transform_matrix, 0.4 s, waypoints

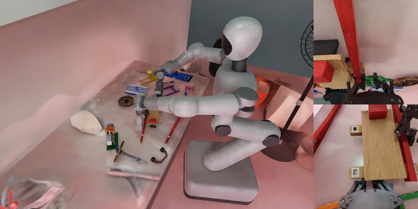R 455 -76 18, -3 71 -71, 100 4 0, 13. L 556 4 48, 2 -49 -87, 100 5 -1, 18. Camera 349 975 1016, 8 -74 -66, -99 -11 0
right matrix: -0.024 0.999 -0.025 0.455 0.706 0.035 0.707 -0.076 0.708 -0.001 -0.706 0.018; gripper: 0.013
left matrix: -0.045 0.999 0.016 0.556 0.869 0.047 -0.492 0.004 -0.492 -0.008 -0.871 0.048; gripper: 0.018

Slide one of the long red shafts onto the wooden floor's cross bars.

right matrix: -0.024 0.999 -0.026 0.454 0.706 0.036 0.708 -0.076 0.708 -0.001 -0.706 0.018; gripper: 0.000
left matrix: -0.044 0.999 0.015 0.546 0.869 0.046 -0.493 0.003 -0.494 -0.009 -0.870 0.049
